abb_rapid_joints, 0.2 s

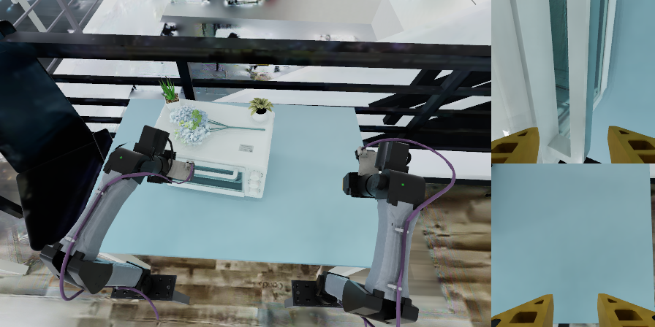R joints -13 76 97 -83 -6 -11, 270 -353 314, 47 -1 -88, -1 -100 0, 26. L joints -18 84 91 -68 -5 80, 331 219 270, 49 -7 -87, -86 11 -49, 45. Camera -83 -32 979, 53 1 -85, 4 -100 1
T_ROB_R: MoveAbsJ [-12.9,76.2,97.2,-83.4,-5.7,-10.5], vmax, fine, tool0;
T_ROB_R: g_MoveTo 25.8;
T_ROB_L: MoveAbsJ [-17.9,83.9,91.5,-68.4,-5.2,80.4], vmax, fine, tool0;
T_ROB_L: g_MoveTo 44.7;

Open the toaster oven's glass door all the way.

T_ROB_R: MoveAbsJ [-12.8,76.2,97.2,-83.1,-6.1,-10.9], vmax, fine, tool0;
T_ROB_R: g_MoveTo 25.7;
T_ROB_L: MoveAbsJ [-17.6,83.3,86.0,-63.5,-5.1,80.5], vmax, fine, tool0;
T_ROB_L: g_MoveTo 44.4;
